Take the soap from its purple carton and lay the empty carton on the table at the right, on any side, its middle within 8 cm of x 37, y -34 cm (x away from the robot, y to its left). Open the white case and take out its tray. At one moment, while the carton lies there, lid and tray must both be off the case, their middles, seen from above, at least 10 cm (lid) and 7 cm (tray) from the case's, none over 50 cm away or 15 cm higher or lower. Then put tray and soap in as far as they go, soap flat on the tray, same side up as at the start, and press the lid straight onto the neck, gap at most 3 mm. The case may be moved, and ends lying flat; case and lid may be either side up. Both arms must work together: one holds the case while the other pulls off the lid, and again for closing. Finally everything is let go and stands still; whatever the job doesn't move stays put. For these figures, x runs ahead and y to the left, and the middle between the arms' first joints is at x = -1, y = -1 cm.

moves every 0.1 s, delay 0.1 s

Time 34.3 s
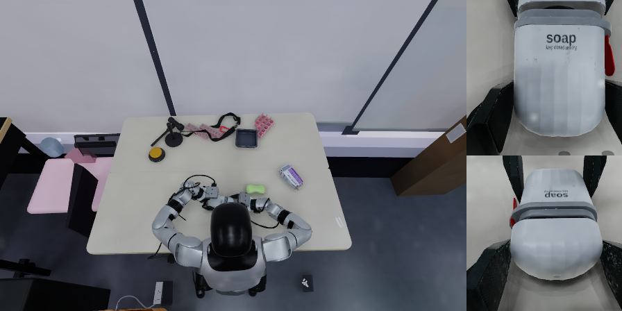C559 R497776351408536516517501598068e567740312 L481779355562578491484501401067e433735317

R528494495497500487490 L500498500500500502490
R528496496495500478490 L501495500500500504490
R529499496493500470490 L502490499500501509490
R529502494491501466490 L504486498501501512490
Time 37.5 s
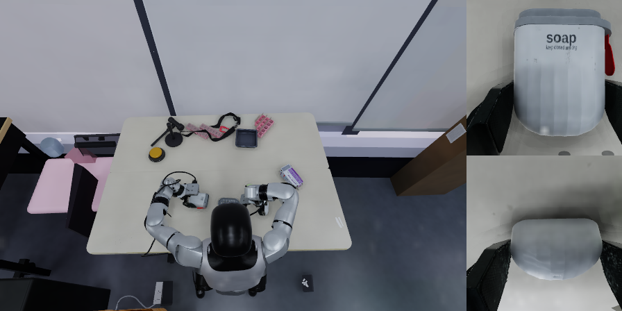C559 R535781349528596496514500599068e549714336 L459779358559580491486499401067e430728317

L503500499
L504500499
L504499499
L504500499
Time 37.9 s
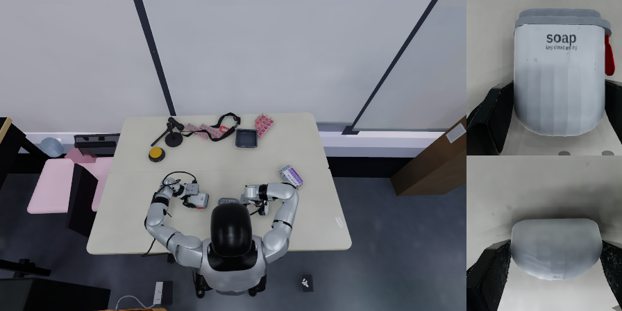C559 R536781349528596496514500599068e549714336 L459779358559580491486499401067e430728317

L503500499
L503500499
L503500499
L503499499
L504499499
R500500500500499500514 L504500499
R500500500500500500514 L503500499
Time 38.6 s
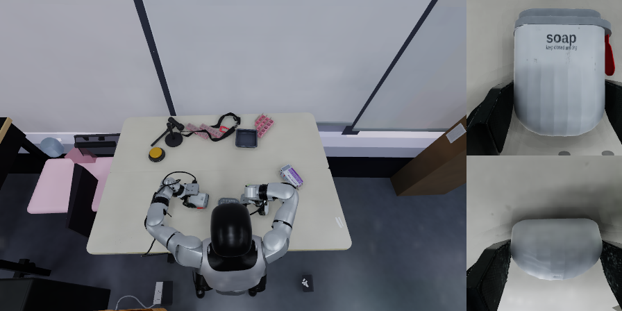C559 R536781349528596496514500599069e549714336 L459779358559580491486499401067e430728317

R500500500500500500512 L503500499
L503500499
L503500499
L503499499
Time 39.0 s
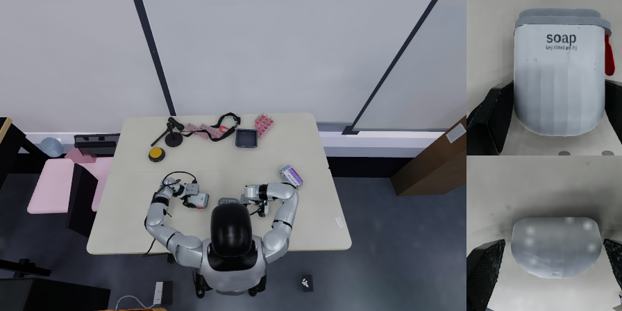C559 R536781349528596495514500599081e549713336 L459779358559580491486499401067e430728317

L504499499
R498494501 L503500499
R497489501 L503500499
R496481502501500502500 L503500499
R495476502500499504500 L504499499
R496479508501499513500e516471490 L503500499
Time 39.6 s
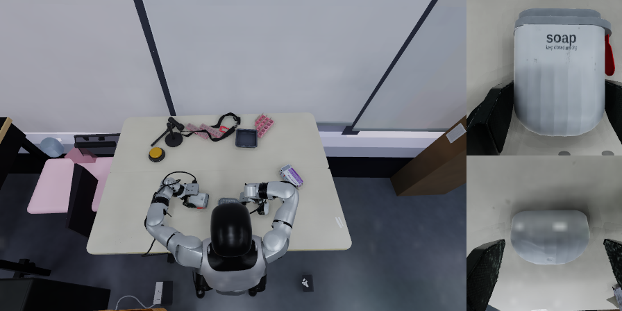C559 R534775351526597498515499599081e551709335 L459779358559580491486499401067e430728317

R497486513502498522500e527475482 L503500499
R500493516502497530500 L503500499
R498496520504494534500 L504499499
R497495525506494536500 L503500499
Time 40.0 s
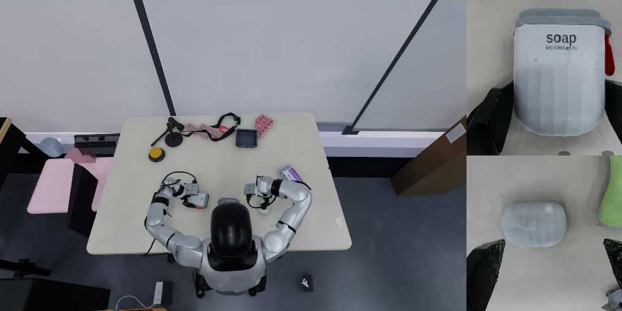C559 R535770356493600499515502599081e560704329 L459779358559580491486498401067e430728317

R498494526506494536500 L503500499
R498491528508494537500 L503500499
R498488529509495537500 L504499499
R499490528508497532500 L503499499
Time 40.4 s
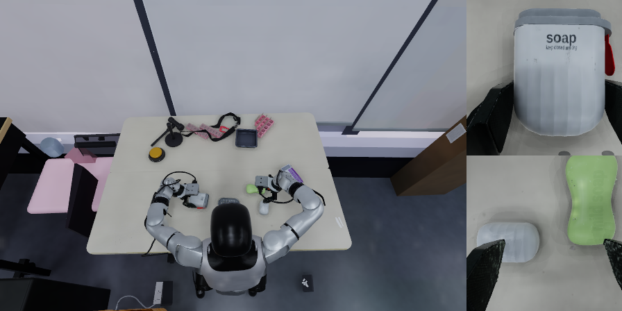C559 R535770364452587501510504599081e567709324 L459779358559580491486498401067e430728317

R500491528507498527500 L503500499
R501495522506499516500 L503500499
R504498516505501508500 L503500499
R504498508503501503500 L503500499
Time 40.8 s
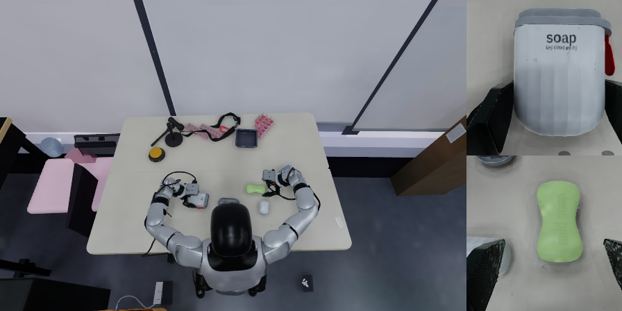C559 R534769371433574504507501600081e566716326 L459779358559580491486498401067e430728317

R503499503 L503500499
R502498501 L503500499
L504499499
L504499499
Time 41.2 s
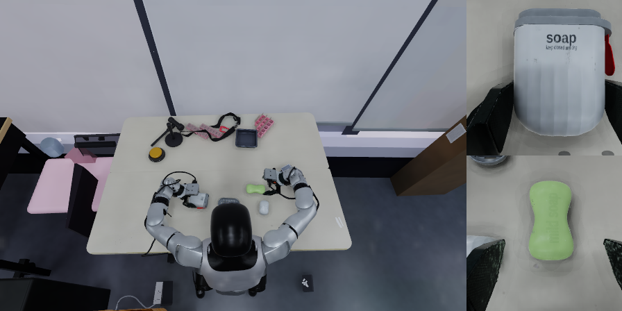C559 R534769372432573505507500600081e565717326 L459779358559580491486498401067e430728317

L503500499
L503500499
L503500499
L503500499
L503500499
L503500499
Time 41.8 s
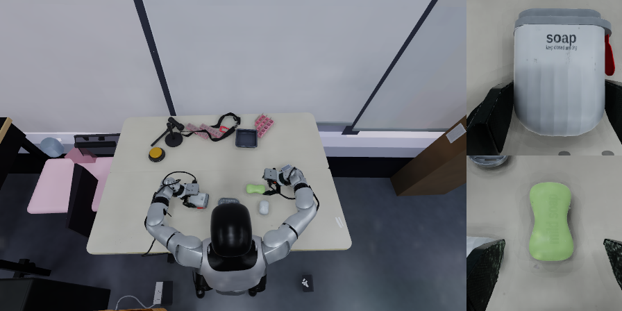C559 R534769372432573505508500600081e565718326 L459779358559580490486498401067e430728317

L502500499
L502500499
L502500499
L502500499
R497503501499500500485 L502500499
R494507501499500500485 L502500499
R488514501499500500491 L502500499
R483519500 L502500499
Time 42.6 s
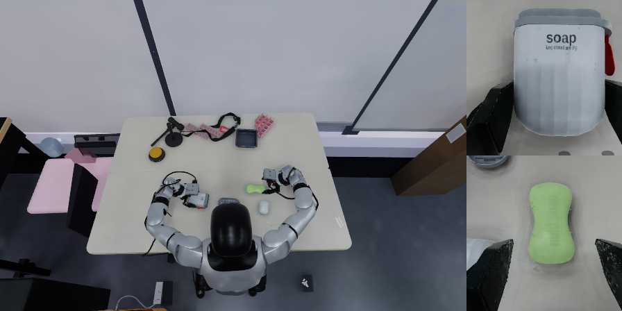C559 R532771372431572504507501600066e564719327 L459779358559580490486498401067e430728317

R482520501 L502500499
R484519500 L502500499
R489514500
R494510500
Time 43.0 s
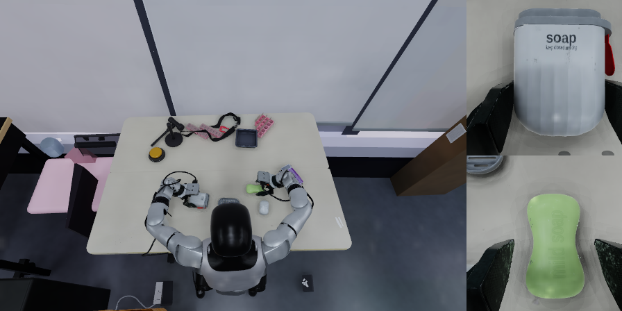C559 R526777372431572504507501600066e562722328 L459779358559580490486499401067e430728317

R498506500
R499505499
R500503499
R500503498
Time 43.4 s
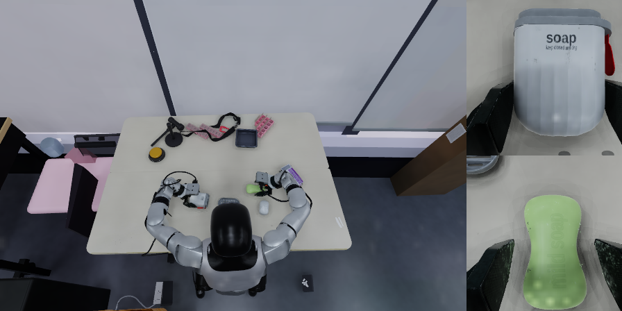C559 R526777372431572504508501600066e561723329 L460779358559580490486499401067e430728317

R500503498
R500503498
R500503498
R500503498
R499502499
hold
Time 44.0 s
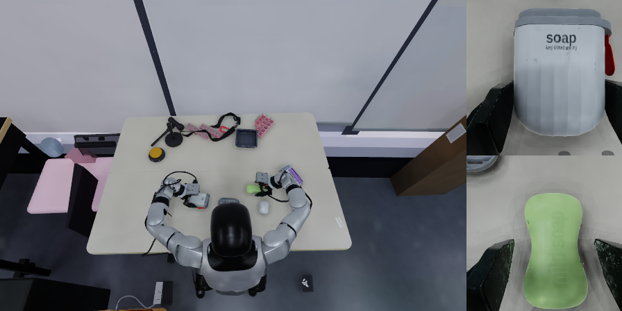C559 R526778372431572504507501600066e561723329 L460779358559580490485499401067e430729317

hold
hold
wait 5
R500499500500500500460
R500499500500500500460
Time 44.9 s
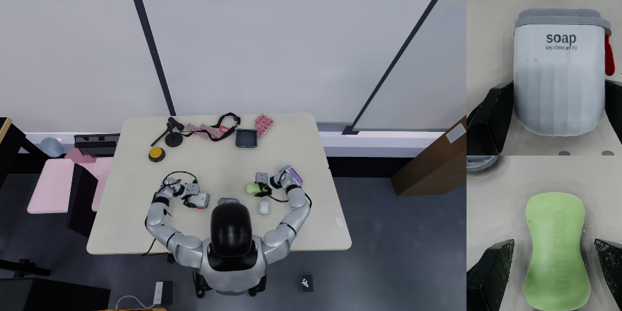C559 R526778372432573504507502600051e561723329 L460779358559580490485499401067e430729317

R500499500500500500460
R500499500500500500461
R500499500500500500461
R500499500500500500461
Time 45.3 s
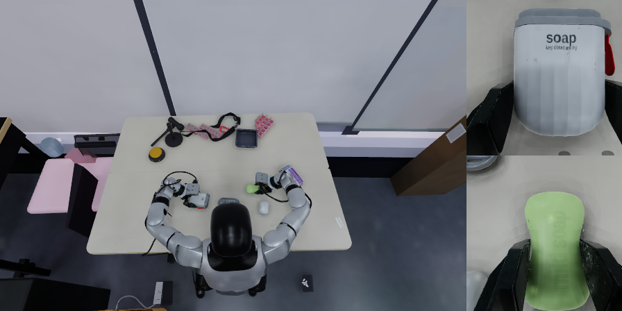C559 R526778372432573504507502600039e561723329 L460779358559580490485499401067e430729317

R500495500
R500491500
R496484498
R491478497
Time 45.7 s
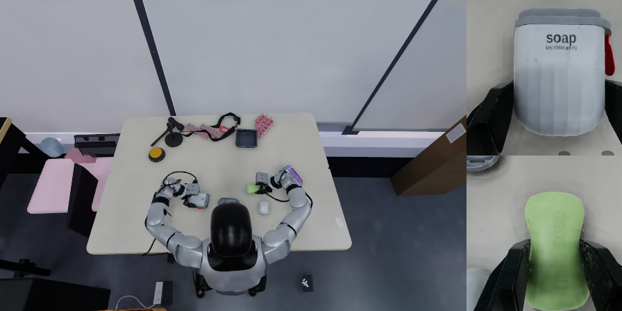C559 R526776371432574504508502600039e563720328 L460779358559580490486499401067e430729317

R480483488
R470489480500501501490
R461495472
R457497470500502501490
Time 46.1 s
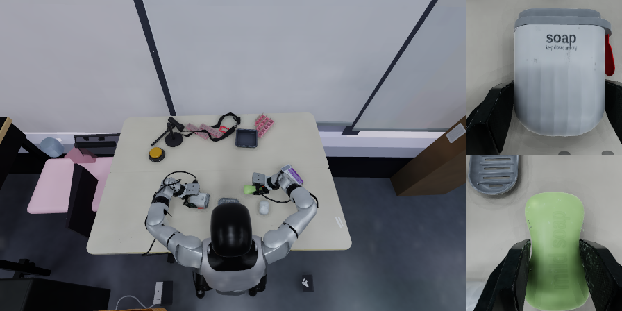C559 R519772366433574505509501600039e565715326 L460779358559580490486499401067e430729317

R457498470
R459498471500502502490
R468498478
R475497483
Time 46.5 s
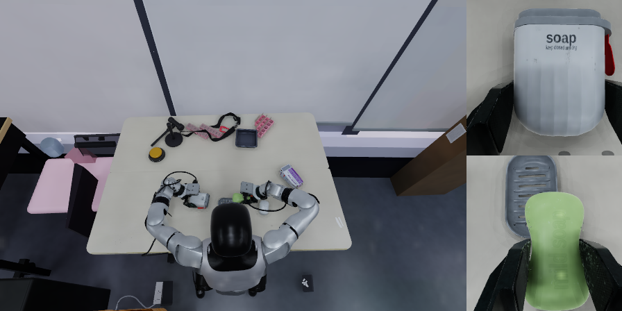C559 R507773355434574507512502599039e566714326 L460779358559580490486499401067e430729317

R485496492
R491495497
R494495500
R495495500
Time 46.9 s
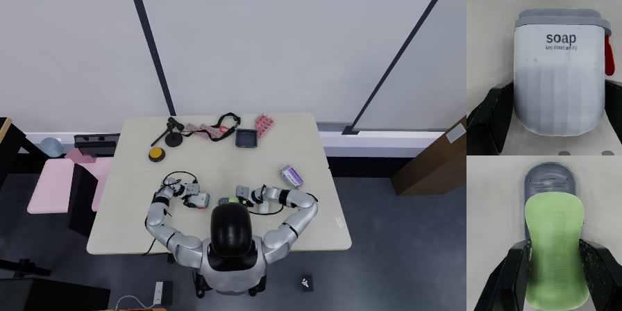C559 R504773353434575507512502599039e565714327 L460779358559580490486499401067e430729317

R495495500
R495495500
R495495500
R495495500
R496496500
R496496501
R496496501
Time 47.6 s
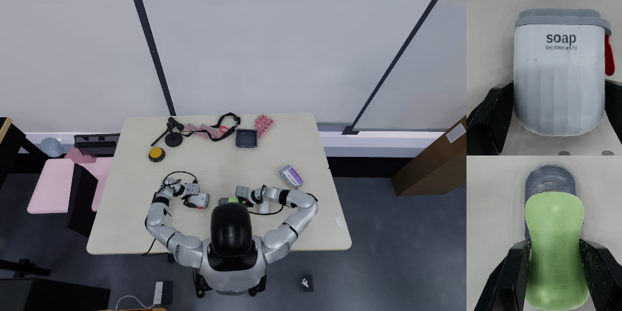C559 R504773353433574507512501599039e565714327 L460779358559580490486499401067e430729317

R497497500
R498498500
R498498500
R498498500
R498498500
R498498500
R498498500
R498498500
R498499500
R499499500
hold
R494500501
R488501502
R480503503
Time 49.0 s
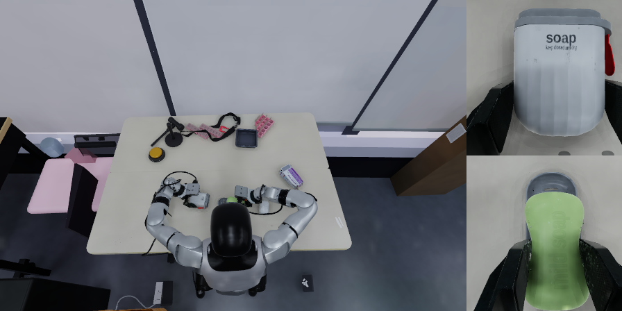C559 R501772353432573506510501599039e564715328 L460779358559580490486499401067e430729317

R475505505501501499490
R479508505
R487510505
R496509505
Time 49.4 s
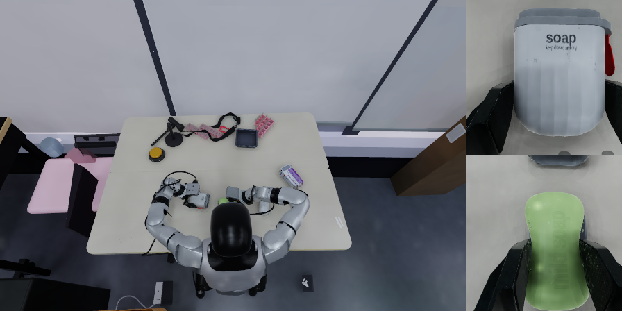C559 R493774354432573507510500599039e559717331 L460779358559580490486499401067e430729317

R500508502
R502505501
R501504500
R501503500
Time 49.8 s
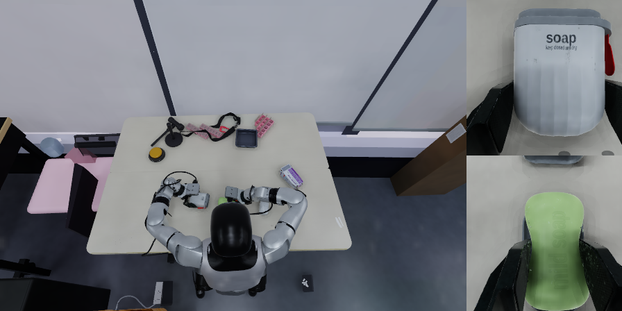C559 R492775354432573507512501599039e558718332 L460779358559580490486499401067e430729317

R501503500
R501503500
R501503500
R501503499
R501502499
R501502499
R501502499
R501502499
R501502499
R501502499
R500502499
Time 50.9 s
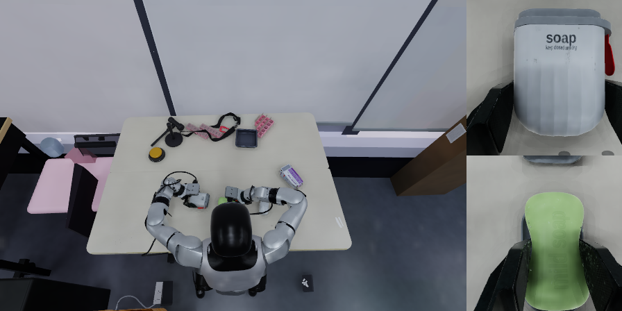C559 R492776354433573508512500599039e558718332 L460779358559580490486499401067e430729317

hold
R500501499500500500531
R500501499500500500532
R501501499500500500526
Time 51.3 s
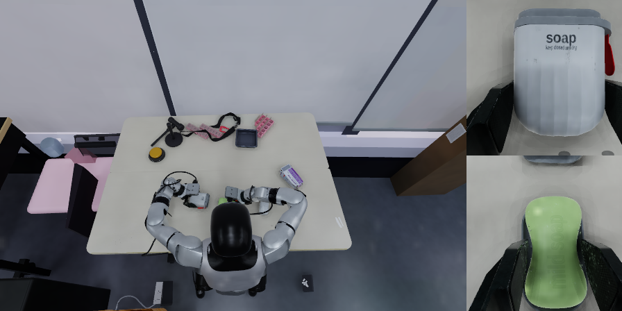C559 R492776354432573508512500599062e558718332 L460779358559580490486499401067e430729317

R501502499500500499507
R501502499
R501502500
R501502499
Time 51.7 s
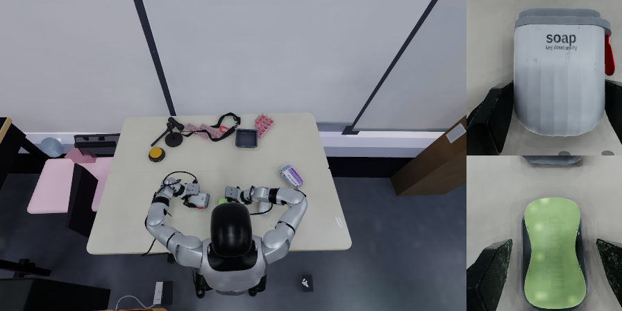C559 R492776354432573508512500599069e558719332 L460779358559580490486499401067e430729317

R502502499500499502500
R503503499500500505500
R506504499501500511500
R508504500502500515500
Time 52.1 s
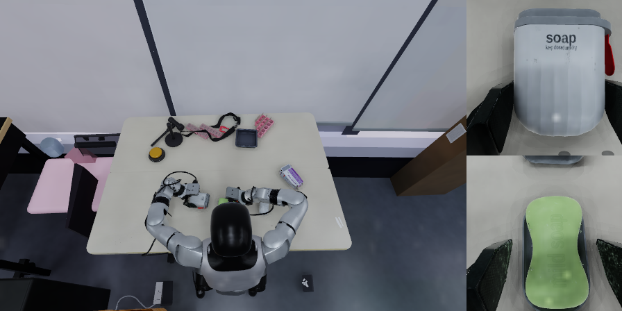C559 R493777353428569508512501599069e560721330 L460779358559580490486499401067e430729317

R509503500504500518500
R507501500504499519500
R507501501504499517500
R506502502504500514500
